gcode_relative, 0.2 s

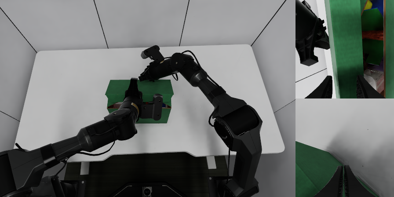R 434 8 178, 26 58 -77, 60 -72 -35, 0. L 299 34 256, 68 -10 -72, -72 10 -69, 27. Camera 1 -1 880, 42 -1 -91, -1 -100 0

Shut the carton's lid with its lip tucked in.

T1 G91 G1 X-0.9 Y0.6 Z-0.5 A-0.2 B0.0 C0.0 S0.0
T2 G91 G1 X-0.5 Y0.2 Z-5.1 A0.0 B0.0 C0.0 S28.0
